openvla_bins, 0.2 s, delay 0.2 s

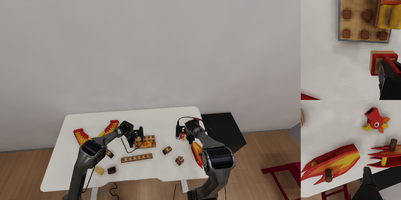R 258 229 946, 19 42 89, 9 -91 41, 47. L -128 293 1023, 3 61 79, 14 78 -60, 5. Camera 1073, -1 -63 -77

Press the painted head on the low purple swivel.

120 132 147 119 117 104 122 128 134 134 127 127 129 0
